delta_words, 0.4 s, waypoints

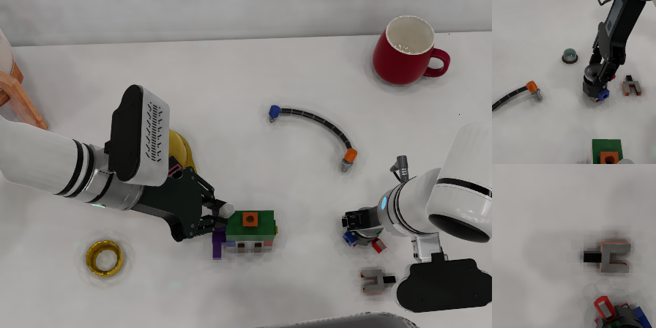R 172 708 249, -3 96 26, -100 0 -10, 43. L -37 650 239, 66 75 5, 4 3 -100, 16. Camera 775, 0 90 43, 100 0 0

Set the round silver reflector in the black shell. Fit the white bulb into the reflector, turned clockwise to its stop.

R left 1 up 1 away 1 tipaway 0 close 11 L right 38 down 5 near 7 tipnear 2 ccw 5 tipright 8 close 15
